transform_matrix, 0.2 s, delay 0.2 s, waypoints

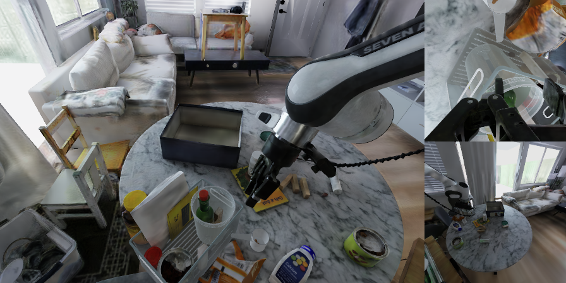R 516 156 174, 4 48 -88, -63 70 35, 47. Camera 358 441 591, 57 -53 -63, -65 -76 5
matrix: -0.778 -0.627 0.039 0.516 -0.537 0.697 0.476 0.156 -0.325 0.350 -0.879 0.174; gripper: 0.047

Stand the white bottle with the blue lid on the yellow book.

matrix: -0.995 0.096 0.041 0.454 0.102 0.817 0.568 0.130 0.021 0.569 -0.822 0.164; gripper: 0.073
